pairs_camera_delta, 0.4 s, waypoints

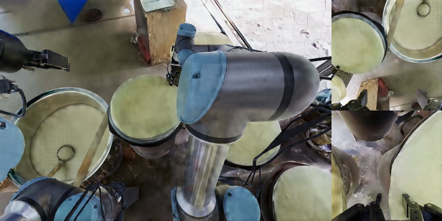R 44 -164 885, -15 53 84, -68 56 -47, 40. L -309 -116 413, -3 -6 100, -100 0 -3, 88. Camera 750, 3 -42 -91

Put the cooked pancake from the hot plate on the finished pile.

R: position x=-1 y=+3 z=+5 rotation rx=+0.0 ry=-0.1 rz=-0.4 grip=+1
